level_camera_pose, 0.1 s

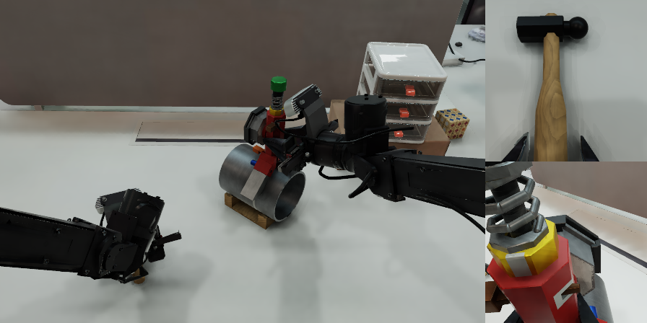R 59 428 589, -75 25 62, 64 2 77, 32. L -201 593 470, -20 72 66, 95 -2 31, 35. Camera 606, 0 63 77, 100 0 0
R515607397425525562564502577032 L450648368480572566595498531035

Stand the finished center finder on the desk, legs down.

R515607397425525562564502577000 L449645366477570567594499533036
